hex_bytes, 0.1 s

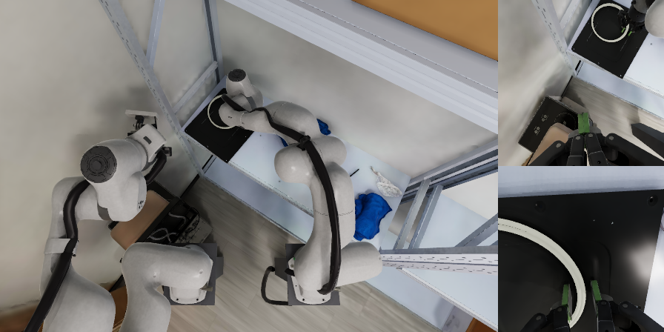R -40 1141 643, -1 100 0, 83 1 -56, 30. L -282 763 322, -1 89 46, 100 0 1, 0. Camera 1161, 1 94 33, 100 -1 0

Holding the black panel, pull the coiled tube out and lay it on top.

800800800800800800A7C800800800800800800FFD
